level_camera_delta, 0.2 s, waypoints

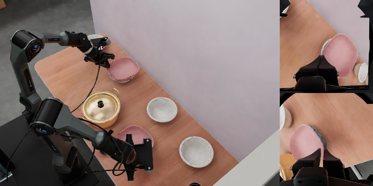R -29 1027 462, 14 94 32, 5 31 -95, 11. L -165 1014 951, 46 88 13, 87 -41 -29, 3. Camera 1086, 0 79 61, 100 0 0

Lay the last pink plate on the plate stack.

R498483494499499499501 L499485499499500501497
